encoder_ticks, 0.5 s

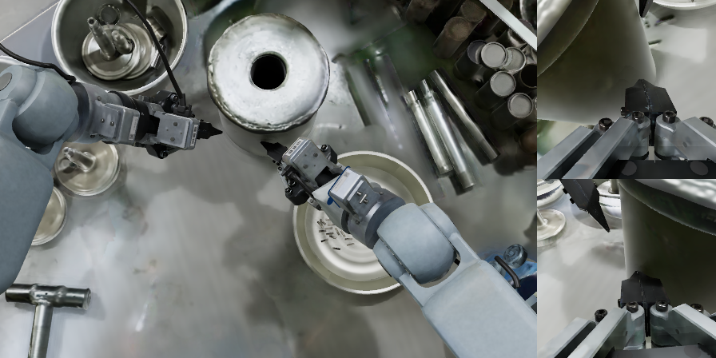R joints -66 61 0 87 13 -13 -15, 462 -74 132, 62 52 -58, 65 -76 2, 0. L joints 26 -70 19 -51 14 -21 62, 494 -7 132, -5 -68 -73, -90 35 -27, 0. Camera 256 -44 1160, 15 -3 -99, -17 -99 0
1300,2747,2051,3034,2196,1901,1882,0,2344,1247,2261,1465,2210,1805,2750,0

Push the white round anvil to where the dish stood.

1308,2745,2056,3028,2200,1900,1877,0,2340,1231,2258,1476,2210,1801,2741,0
